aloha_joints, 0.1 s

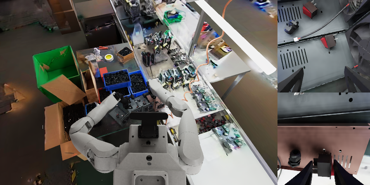R joints -66 -10 91 38 17 -9 79, 708 -79 38, -11 -19 -98, 91 38 -17, 33. L joints 41 45 -61 -83 20 31 54, 588 150 78, 3 -56 -83, -96 -25 13, 66. Camera -175 23 1475, 55 3 -84, 3 -100 -2
[0.712, 0.793, -1.069, -1.450, 0.350, 0.547, 0.945, 0.74, -1.145, -0.170, 1.581, 0.655, 0.293, -0.157, 1.372, 0.37]

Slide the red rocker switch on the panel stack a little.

[0.628, 0.755, -0.996, -1.493, 0.423, 0.662, 0.767, 0.75, -1.143, -0.159, 1.581, 0.639, 0.293, -0.153, 1.366, 0.52]
